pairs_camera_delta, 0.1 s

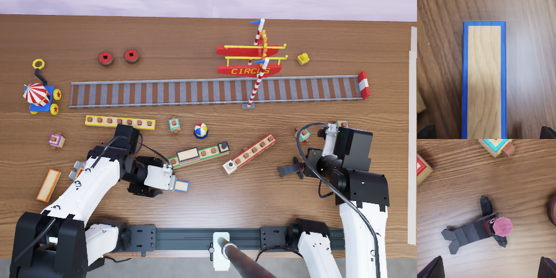R 284 52 767, 4 -14 99, 99 16 -1, 48. L -139 126 855, 47 34 81, -18 94 -29, 60. Camera 912, 2 -28 -96

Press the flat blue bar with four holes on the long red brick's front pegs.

R: position x=+0 y=+0 z=+0 rotation rx=+0.0 ry=+0.1 rz=+0.1 grip=-1 | L: position x=+6 y=+1 z=+10 rotation rx=+0.1 ry=-0.4 rz=-0.9 grip=-1
